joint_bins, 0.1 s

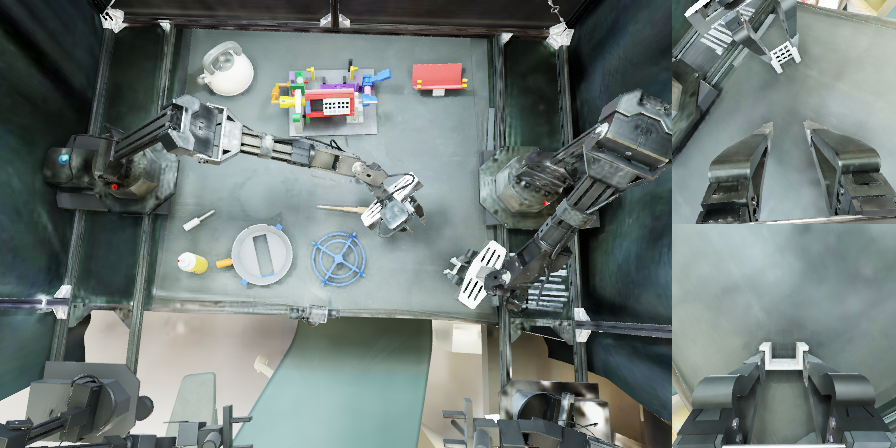R joints 66 0 49 -23 45 -65, -202 -312 19, 14 23 -96, 86 -51 0, 31. L joints -1 47 -21 -60 29 101, -107 -210 59, -45 -67 -58, -62 71 -34, 29. Camera -291 -28 1016, 18 0 -98, 4 -100 0

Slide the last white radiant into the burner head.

127 123 130 129 128 126 0 128 126 130 134 127 123 115
